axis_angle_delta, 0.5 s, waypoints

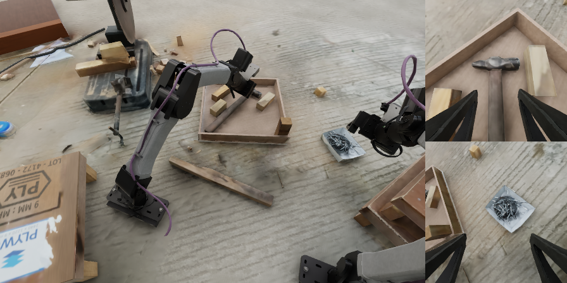R 423 -307 180, 58 11 -81, -14 -96 -23, 89. L 601 120 86, 63 -22 -75, -33 -94 0, 55. Camera -118 7 701, 53 20 -82, 36 -93 1

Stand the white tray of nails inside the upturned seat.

right position: 7.6 -0.4 -11.6; rotation: -0.67 0.17 -0.72 19.1; gripper: 8.9
left position: -15.0 -2.8 6.1; rotation: 0.26 0.66 -0.70 10.0; gripper: 5.6
